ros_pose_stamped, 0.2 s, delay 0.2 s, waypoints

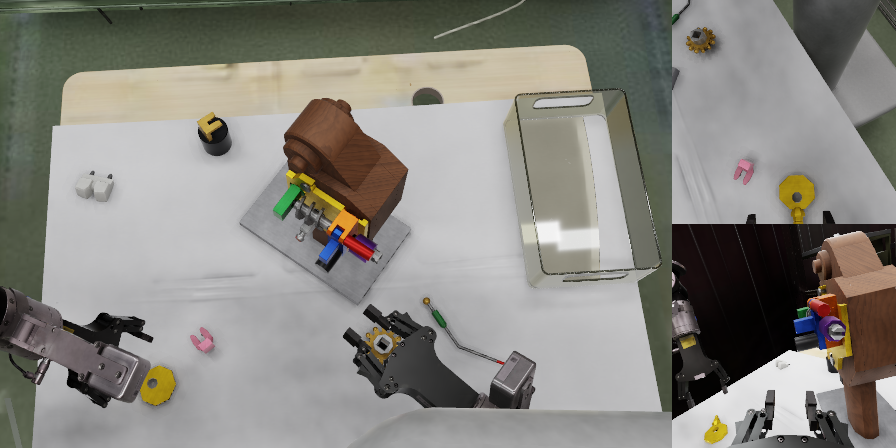R 257 26 184, 66 74 7, 74 -64 -23, 29. L 239 309 92, -11 -41 -91, -92 39 -6, 65. Camera 112 64 964, 32 -1 -95, -3 -100 0
right_pose: {position: {x: 0.2565, y: 0.0263, z: 0.1838}, orientation: {x: -0.653, y: -0.204, z: -0.626, w: 0.375}}
right_gripper: {position: 0.0292}
left_pose: {position: {x: 0.2392, y: 0.3086, z: 0.0924}, orientation: {x: 0.534, y: -0.817, z: 0.142, w: 0.163}}
left_gripper: {position: 0.0654}

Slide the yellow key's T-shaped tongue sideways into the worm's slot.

right_pose: {position: {x: 0.2563, y: 0.0262, z: 0.1841}, orientation: {x: -0.653, y: -0.204, z: -0.626, w: 0.374}}
left_pose: {position: {x: 0.2380, y: 0.3113, z: 0.0773}, orientation: {x: 0.533, y: -0.819, z: 0.130, w: 0.167}}
left_gripper: {position: 0.0661}
